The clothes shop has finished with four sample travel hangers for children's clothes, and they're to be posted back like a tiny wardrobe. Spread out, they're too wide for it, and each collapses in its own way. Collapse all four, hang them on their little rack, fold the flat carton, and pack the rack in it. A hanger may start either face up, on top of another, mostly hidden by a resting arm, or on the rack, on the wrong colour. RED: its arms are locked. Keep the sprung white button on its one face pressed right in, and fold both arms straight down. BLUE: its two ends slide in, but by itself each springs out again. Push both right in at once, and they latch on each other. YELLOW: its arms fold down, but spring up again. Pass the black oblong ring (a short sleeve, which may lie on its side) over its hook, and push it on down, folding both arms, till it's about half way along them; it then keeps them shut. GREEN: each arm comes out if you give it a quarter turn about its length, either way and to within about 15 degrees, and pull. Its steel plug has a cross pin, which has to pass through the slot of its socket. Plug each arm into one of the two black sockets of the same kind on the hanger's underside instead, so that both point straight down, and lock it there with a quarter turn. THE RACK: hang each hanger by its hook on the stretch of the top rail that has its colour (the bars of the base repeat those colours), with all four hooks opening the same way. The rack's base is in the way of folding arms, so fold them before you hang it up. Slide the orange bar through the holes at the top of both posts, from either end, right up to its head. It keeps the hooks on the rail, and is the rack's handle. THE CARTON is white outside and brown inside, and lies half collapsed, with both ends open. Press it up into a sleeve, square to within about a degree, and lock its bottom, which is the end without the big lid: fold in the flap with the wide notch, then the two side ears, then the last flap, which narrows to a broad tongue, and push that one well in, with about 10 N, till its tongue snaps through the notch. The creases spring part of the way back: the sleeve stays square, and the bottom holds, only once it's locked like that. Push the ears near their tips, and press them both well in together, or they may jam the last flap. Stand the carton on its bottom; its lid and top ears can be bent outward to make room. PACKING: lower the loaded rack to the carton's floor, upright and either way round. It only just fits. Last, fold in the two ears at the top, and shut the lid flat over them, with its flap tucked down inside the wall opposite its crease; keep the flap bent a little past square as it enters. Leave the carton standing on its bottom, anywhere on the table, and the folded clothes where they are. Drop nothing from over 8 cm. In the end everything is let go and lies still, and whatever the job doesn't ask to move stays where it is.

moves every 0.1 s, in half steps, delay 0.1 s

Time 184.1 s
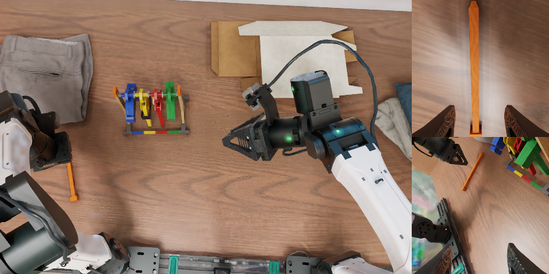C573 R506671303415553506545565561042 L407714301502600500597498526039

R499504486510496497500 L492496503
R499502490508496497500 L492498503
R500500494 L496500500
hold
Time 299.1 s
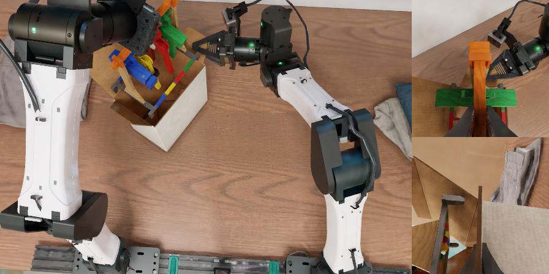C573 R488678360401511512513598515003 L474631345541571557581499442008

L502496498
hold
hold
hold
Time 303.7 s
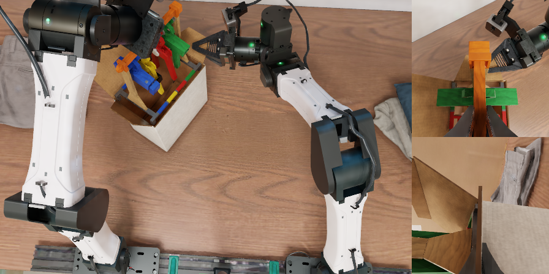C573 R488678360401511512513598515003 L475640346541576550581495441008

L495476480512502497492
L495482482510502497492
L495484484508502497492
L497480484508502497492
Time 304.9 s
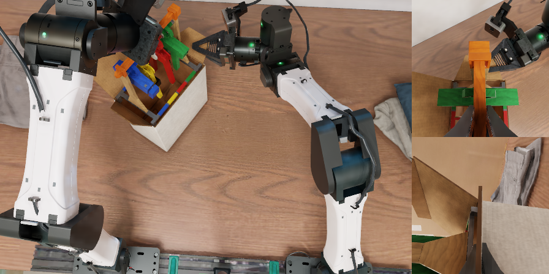C573 R488678360401511512513598515003 L474638344542573554580497440008

hold
hold
hold
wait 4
L500502504
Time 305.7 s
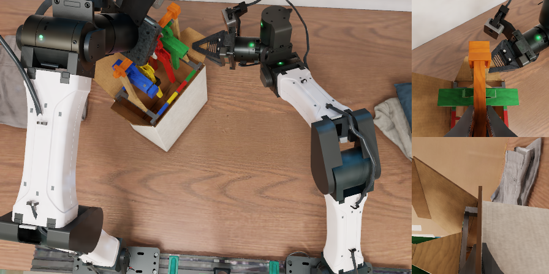C573 R488678360401511512513598515003 L474637344543572554580498440008

L500504504
L500506504
L500506504
L500506504
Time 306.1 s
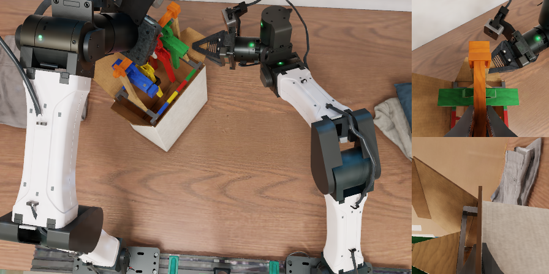C573 R488678360401511512513598515003 L474637344543572554580498440008

L500504502
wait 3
L500510502
L500522502498498500492
L500540502
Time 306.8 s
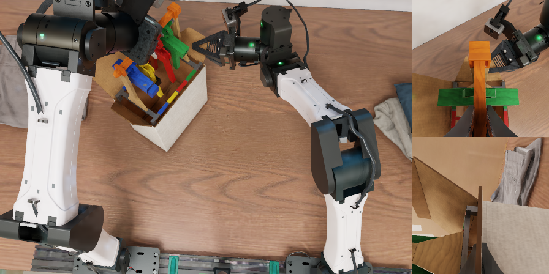C573 R488678360401511512513598515003 L474638344543573554580498440008

L500556496
L499560488498498502492
L499554482
L498552478
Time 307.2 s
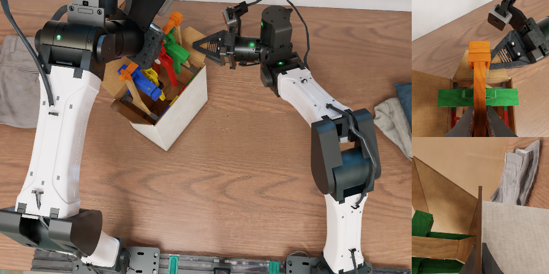C573 R488678361401512512513598515003 L474649347542574552580497440008

L498558478
L498566478
L498570478
L499572480500498504492
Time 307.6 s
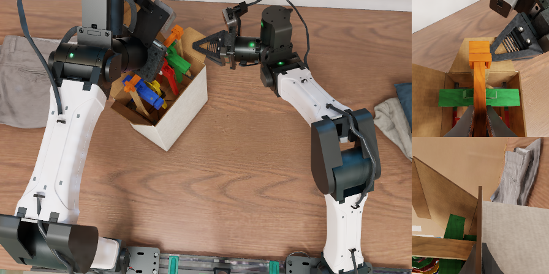C573 R488678360401511512513598515003 L474660346542574553580497440008

L499574480
L501568480
L501560480
L499544480
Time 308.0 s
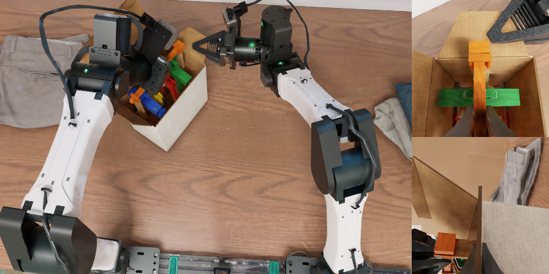C573 R488678360401511512513598515003 L474673346542574553580497440008

L499532480
L499526482
L499524482
L499522482
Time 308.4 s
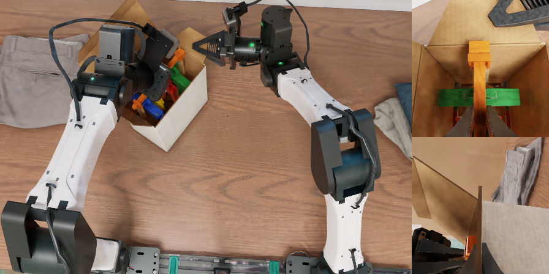C573 R488678360401511511513598515003 L474679345542574553580498440008

L499520482
L499518484
L499512484
L501512484
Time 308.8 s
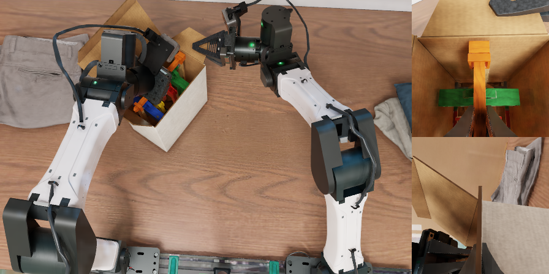C573 R488678360401511511513598515003 L474682345542574553580498440008

L501516484
L501518484
L499512484
L499510484
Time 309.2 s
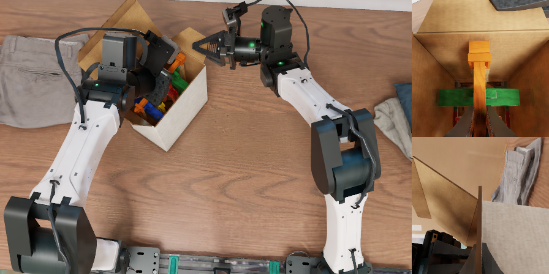C573 R488678360401511512513598515003 L474684345542574553580498440008

L499508484
L499508484
L499508484
L499508484
L497508486
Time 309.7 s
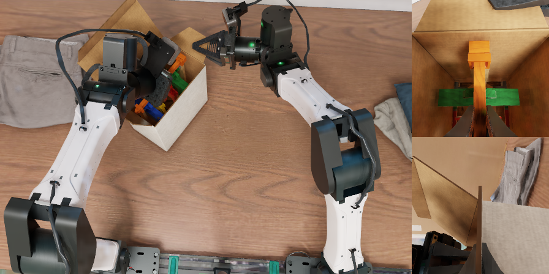C573 R488678360401511512513598515003 L474684345542573554580498440008

L497508490
L497506492
L500506494
L500506496
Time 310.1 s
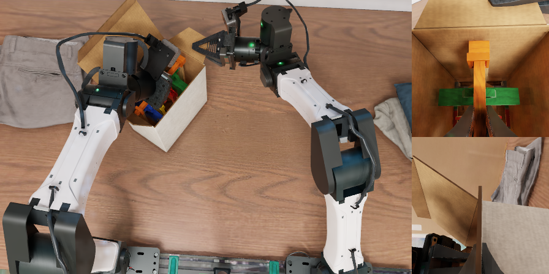C573 R488678360401511511513598515003 L474684344541573555580500440008

L500506496
L500506498
L500506498
L500506498
L500506498
L500504498
L500504498
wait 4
L500502500498500500522
L500502500498500500522
L500502500498500500515
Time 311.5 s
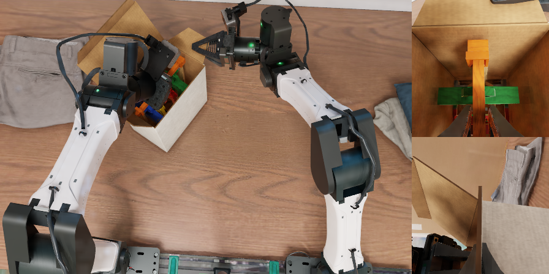C573 R487678360401511511513598515003 L474684343540574554581499441021

hold
hold
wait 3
L493474490
L485450479
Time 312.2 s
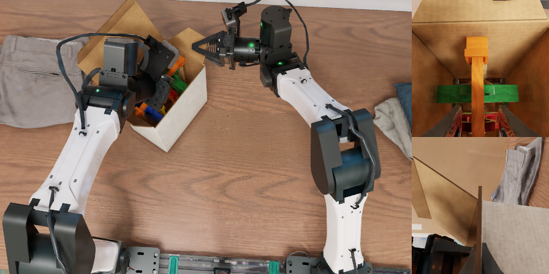C573 R487678360401511511513598515003 L474685342540575553581498441029

L476422474
L474402478512502497500
L466394472520500495500
L461398463521502490500
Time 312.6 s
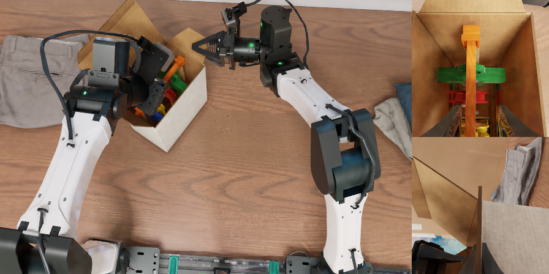C573 R487678360401511511513598515003 L471677336540577551581496442029

L459400453523502488500
L458404451523504486500
L454424437519506489500
L447446426515508491500
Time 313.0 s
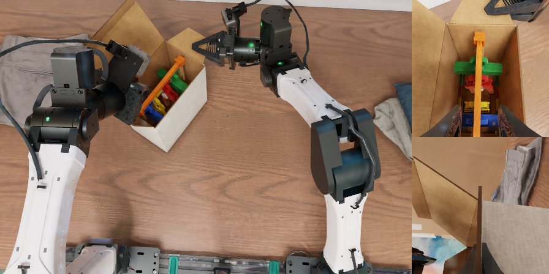C573 R487678360401511511513598515003 L463663327542570558583496445029

L440470414512510495500
L439492404510512497500
L450520417508514499471
L463534434510516501471
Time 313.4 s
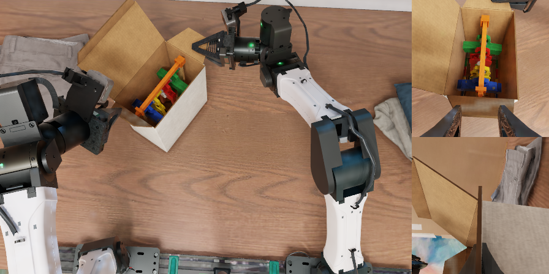C573 R487678360401511511513598515003 L450657312542567562585495448019

L494552474508518501491
L517566507508516499500
L526574526506512498500
L532582524500506496500
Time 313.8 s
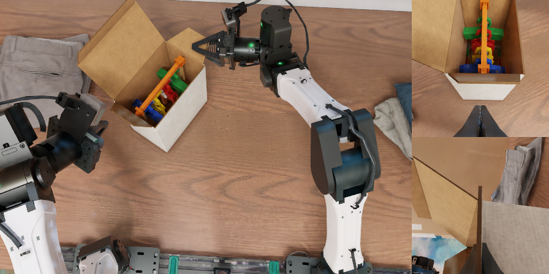C573 R487678360401511511513598515003 L448665308544565563583499443000

L521558513496502496500
L510534501492498497500
L516498525
L531480548
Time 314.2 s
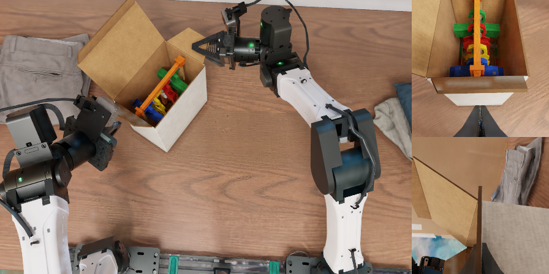C573 R487678360401511511513598515003 L452673310546564561581498441000

L534478558
L526480558500494500500
L522494553500492500500
L522502553500494500500
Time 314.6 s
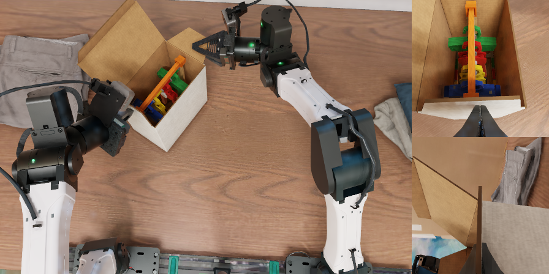C573 R488678360401511512513598515003 L458671317547565560580498440000

L519510545
L515516539
L510518531
R498500496 L508524526
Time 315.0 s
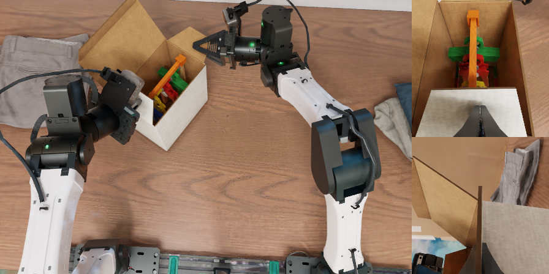C573 R488678361401512512513598515003 L461672323546564561580498440000

R498500496 L505532518
R498500496 L505540512
R498500496 L502540506494498500500
R498500496 L500536504492498501500
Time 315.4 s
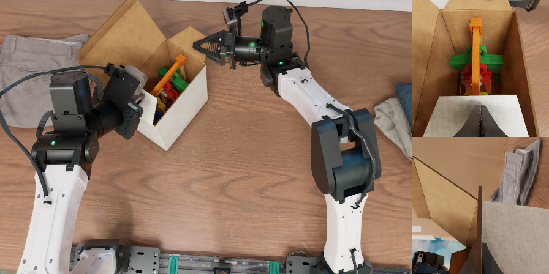C573 R488678361401512512513598515003 L463673326546563563581499441000

R496494494527500480497 L479500485492498501500
R495486492555500458497 L460468469492498501500
R494474494588498444497 L442432468500498496540
R487472493606494439497 L434394478513502491540
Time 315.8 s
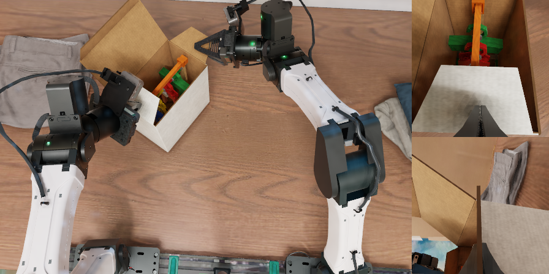C573 R489678360404523515526594522003 L459674321545569557583493444008

R481476493614492434497 L430412503516502467533
R479476491613492430497 L428440525514502445511
R475480488613492428497 L430470537507502427505
R477482486611494426497 L434478537504502420500
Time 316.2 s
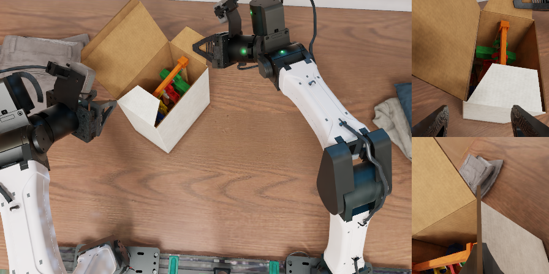C573 R488675358415544528551560562003 L444664322551559563585479451049

R489488491578496446497 L434466537510502417500
R498494498548498465497 L430458537512498417500
R504500504523500482497 L458460525514502439500
R504498500513500489497 L483464513511504463500
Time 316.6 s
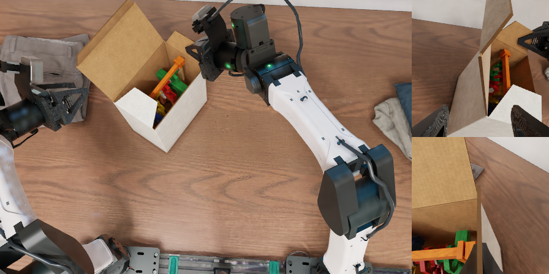C573 R485674356426551543559520578003 L431664328566537565573447457049

R500492496510498495497 L498466506513504481500
R500490496508500495497 L496474504509502489500
R500490496506500498497 L494484504507502491500
R500490496 L492486505506500494500
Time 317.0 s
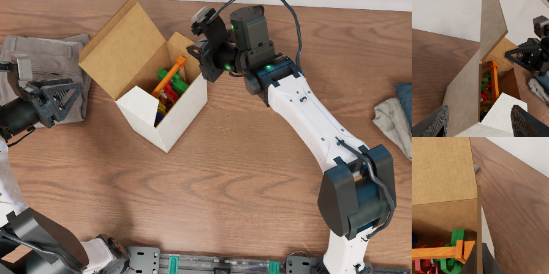C573 R486675356427552545559515579003 L431661328570528565566441454049

R500492496 L492490505506500496500
R500492498 L492496505
R498492498 L496500502
R498492498 L496500502
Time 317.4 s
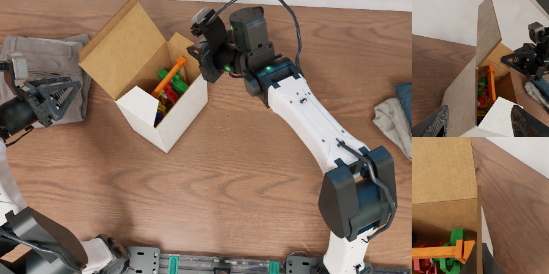C573 R486675356428552546560514579003 L430659329571524566564440453049

R498492498
R498492498
R498494500
R500494500
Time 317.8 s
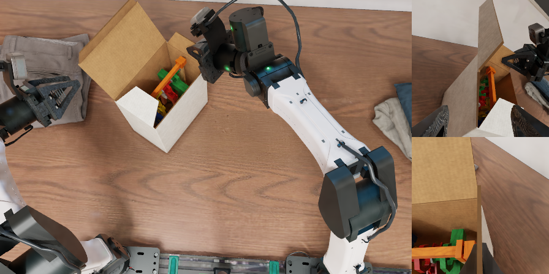C573 R486674356428552546560514579003 L430659329571524566564440453049

R500494500
R500494500
R500494500
R500494500
R500494500
R500496500
R500496500
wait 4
R500498502500500500540 L513508507502500504500
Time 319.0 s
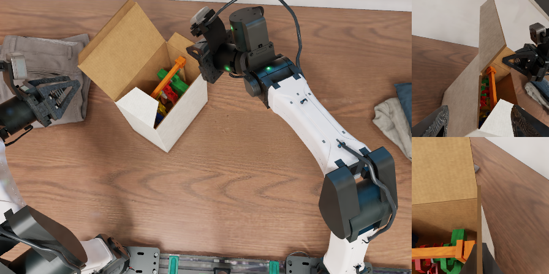C573 R485674356427552545559514579003 L430659329571524566564440453049

R500498502500500500540 L525514516504500504500
R500504502498500500531 L541524517
R500526504494500496508 L555528512485500489500
R498536506492500497500 L545522507481498489500
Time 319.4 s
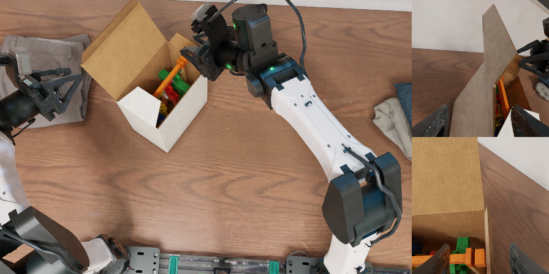C573 R485669355426548547559512580047 L431660334570522568568450447049

R496532504496500494500 L538520503481498489500
R496528502499500492500 L532518504485496493500
R496526502501500492500 L532518504488498495500
R494524500503500492500 L530518500488498495500
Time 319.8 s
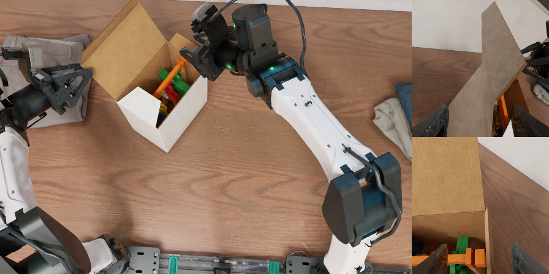C573 R485669355426548547559512580049 L435661337570522567566446448049

R494524500503502490500 L528516500490498497500
R492520499509502489500 L524516496492498497500
R492514497513502487500 L520514493492498497500
R494514494513502487500 L515514489492498497500
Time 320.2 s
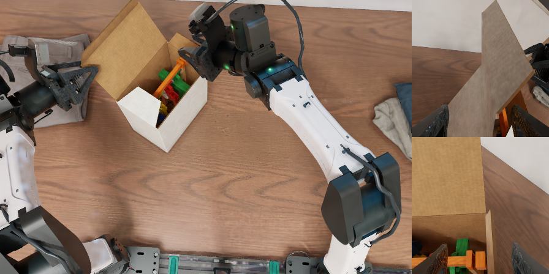C573 R484668355427548548558508581049 L437662338571523567566445449049

R498518494507502487500 L515510489494498498500
R504518496505502490500 L515510489
R506516496503502492500 L515510489
R504516496501502492500 L512506493
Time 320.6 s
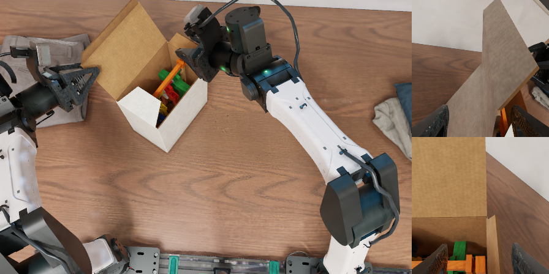C573 R483668355428548550558504581049 L438663338570523567566443451049

R504516494502502494500 L506504496
R502512494 L504502498
R502506496
R502496498
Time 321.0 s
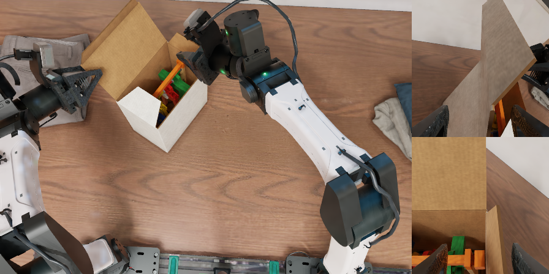C573 R484671355429550550559502581049 L439663337570524567566442452049

R502494500
R500496498
hold
hold
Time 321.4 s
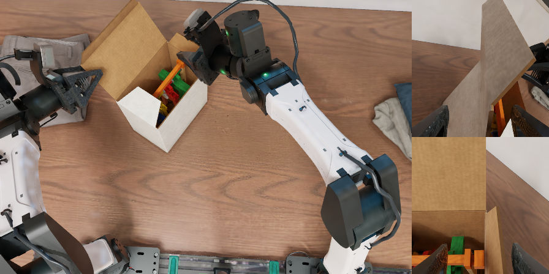C573 R484670355430549551559501581049 L439663337570524567566442452049

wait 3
R496510502494500494506 L504500500
R494518504489500489506 L508498501500502502500
R493522509489500483500 L510498501498500504500
R487522519493500482500 L510498501
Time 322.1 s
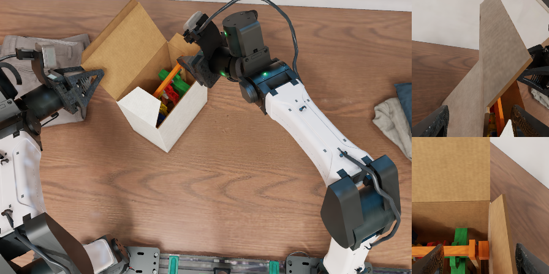C573 R484671353431554548559503581055 L440663337570524567566443451049

R488544523489500481500 L504496502
R490558523485502479500
R490558523484502477500 L498500502498500500460
R490552523487502479500 L498500502498500500460
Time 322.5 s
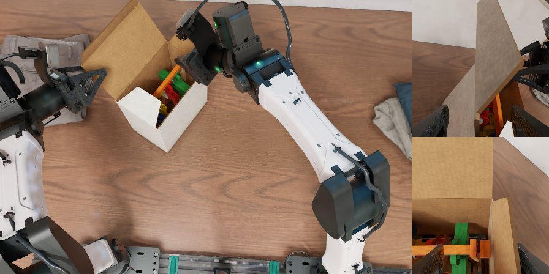C573 R483674353437564544559502581055 L441663337570525567567444451038

R490538523493500486500 L498500502498500500472
R493532521497500492500 L498498502500500502490
R497534516498500494500 L498496502
R497538512 L498496502
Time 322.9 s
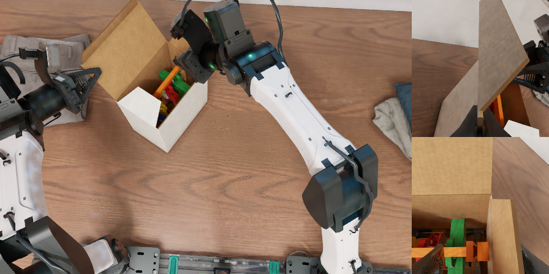C573 R482676354441568543559501580055 L441664337570526567567444452003

R497544512 L498496502
R497548512496500496500 L500496502
R497556508494500494500 L500496502
R498564506492500495500 L500496502
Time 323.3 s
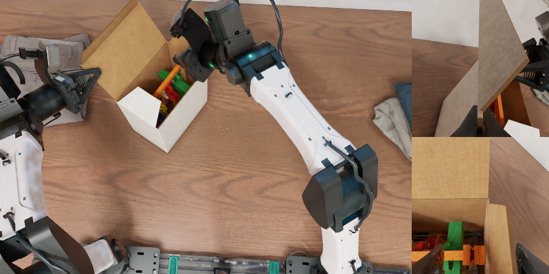C573 R482676355441567544559500580055 L441664337569526567568444452003

R498560506492500495500 L500496502
R498556504492500495500 L500496502
R496552502492500495500 L500496502
R496550500492500495500 L500496502
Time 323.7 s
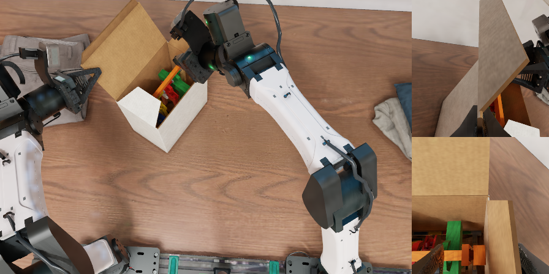C573 R482677355441567544559499580055 L441664337569527567568444452003

R494548498492500495500 L500496502
R494544496492500495500
R494542496492500497500
R494540496494502496500
